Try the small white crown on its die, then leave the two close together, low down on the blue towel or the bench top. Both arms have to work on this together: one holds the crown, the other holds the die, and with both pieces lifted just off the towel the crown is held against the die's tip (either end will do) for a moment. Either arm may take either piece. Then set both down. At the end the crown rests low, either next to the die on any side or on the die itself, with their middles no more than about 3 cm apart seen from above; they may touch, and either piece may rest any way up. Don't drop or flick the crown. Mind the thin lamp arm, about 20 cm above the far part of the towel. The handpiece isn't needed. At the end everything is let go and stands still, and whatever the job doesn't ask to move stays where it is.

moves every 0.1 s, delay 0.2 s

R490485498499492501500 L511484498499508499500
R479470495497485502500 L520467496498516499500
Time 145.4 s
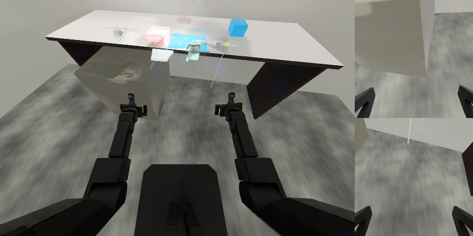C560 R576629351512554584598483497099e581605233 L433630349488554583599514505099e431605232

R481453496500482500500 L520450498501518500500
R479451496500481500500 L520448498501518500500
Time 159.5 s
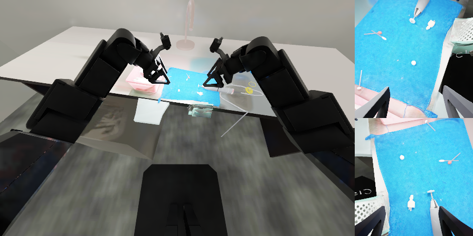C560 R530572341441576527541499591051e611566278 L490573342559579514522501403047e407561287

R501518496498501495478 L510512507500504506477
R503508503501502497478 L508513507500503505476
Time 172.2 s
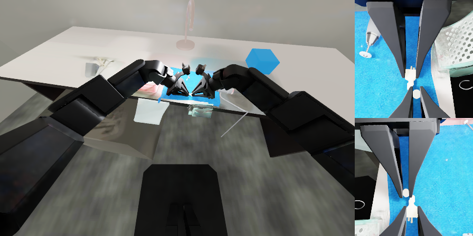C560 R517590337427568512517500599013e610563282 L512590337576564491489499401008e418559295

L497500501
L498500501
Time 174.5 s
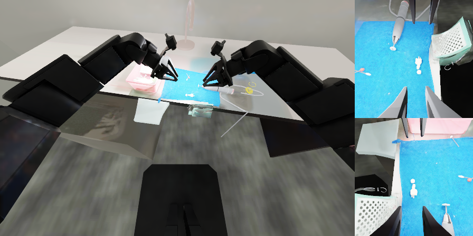C560 R527571335428569511517501599025e618553281 L499570340576564494492500400021e407545295

R502496501 L505501494
R502496501 L504500494
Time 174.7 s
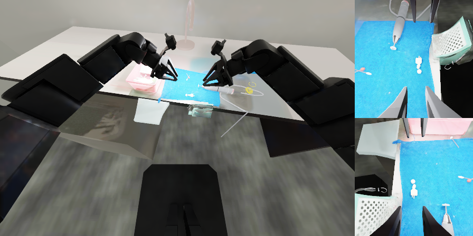C560 R526571335428568511516501599025e618552281 L499570340576565494492500400021e407545295

R502497501 L504501496
R502499501 L503501497
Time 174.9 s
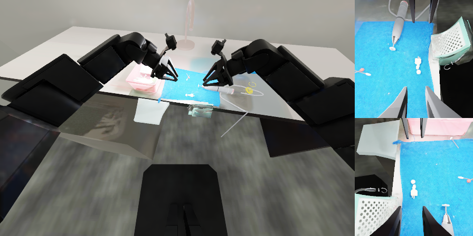C560 R526570335428568511516501599025e618552281 L499570340576565493491500400021e407545295

R502500501 L502501498
R502500501 L501501498
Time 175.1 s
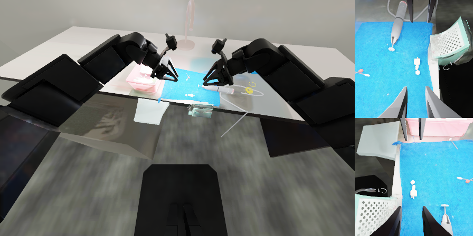C560 R526570335428568512516500599025e618552281 L500569339576565493491500400021e407545295

R502500501
hold
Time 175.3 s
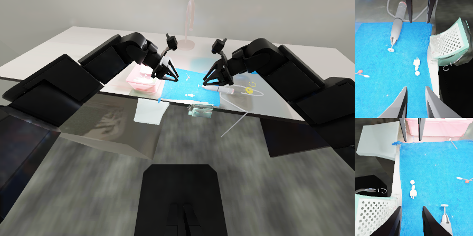C560 R527570335428568512516500599025e618552281 L500570339576565493490500400021e407545295

hold
hold
hold
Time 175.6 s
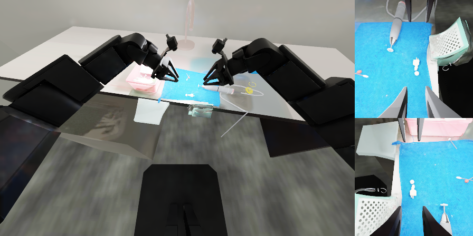C560 R527570335428568512517500599025e619552280 L500570339576565493490500400021e407545295

hold
hold
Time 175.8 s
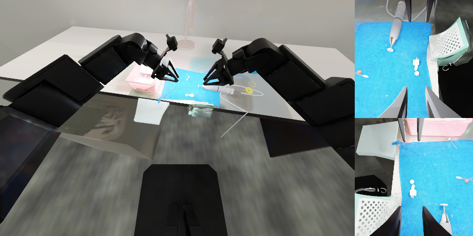C560 R527570335428568512517500599025e619552280 L500570339576565493490500400021e407545295

hold
hold
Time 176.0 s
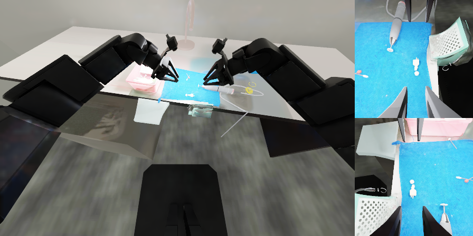C560 R527570335428568512517500599025e619552280 L500570339576565492490500400021e407545295

hold
hold
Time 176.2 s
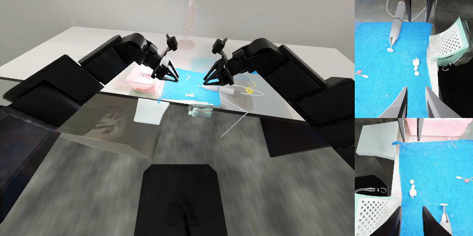C560 R527570335428568512517500599025e619552280 L500570339576564492490500400021e407545295

hold
hold
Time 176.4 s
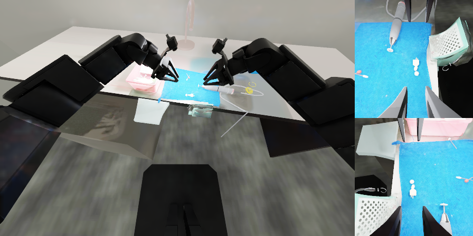C560 R527570335428568512517500599025e619552280 L500570339576564492490500400021e407545295

hold
hold
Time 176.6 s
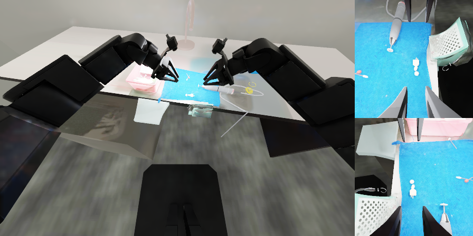C560 R527570335428568512517500599025e619552280 L500570339576564492490500400021e407545295

done
